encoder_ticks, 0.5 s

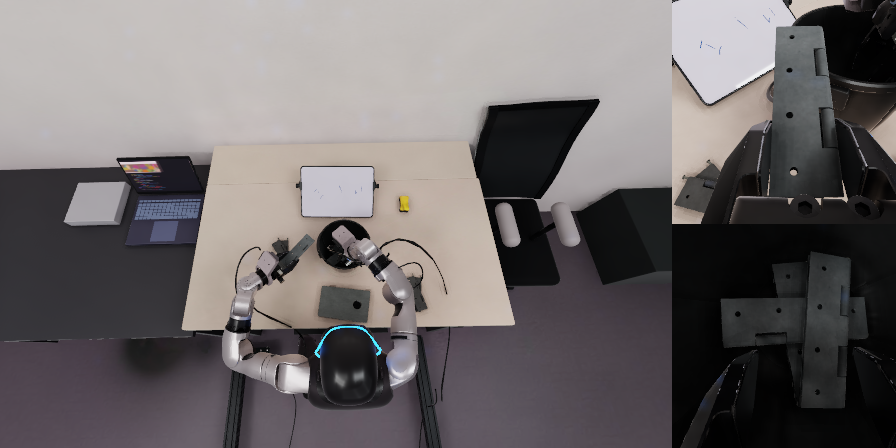R joints -96 -23 57 43 78 78 0, 367 -19 83, 28 25 -92, 64 -77 -2, 55. L joints -26 67 5 -10 -54 39 -42, 332 161 176, 63 -69 -37, -74 -68 1, 37. Camera 48 17 1081, 40 0 -92, -4 -100 -1
961,1789,2695,2540,2934,2941,2047,55,1756,2806,2109,1936,1432,2496,1571,37

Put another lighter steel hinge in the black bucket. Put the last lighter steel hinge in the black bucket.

976,1746,2634,2464,2985,2950,1962,55,1756,2806,2109,1936,1432,2496,1571,19
